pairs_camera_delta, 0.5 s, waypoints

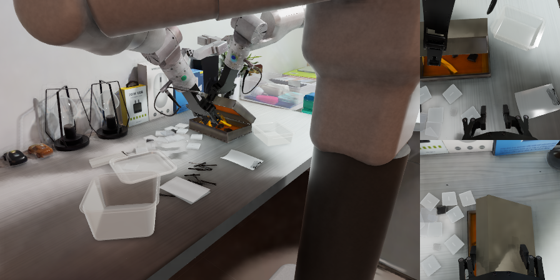R 27 -129 961, -30 67 68, 71 -32 63, 69. L -2 -53 815, 41 60 69, 70 28 -66, 27. Camera 361, 0 -92 -39

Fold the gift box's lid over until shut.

R: position x=-9 y=+10 z=-3 rotation rx=+1.3 ry=+0.1 rz=-1.1 grip=+1 | L: position x=-22 y=+1 z=-23 rotation rx=+0.1 ry=-0.3 rz=+0.3 grip=+1
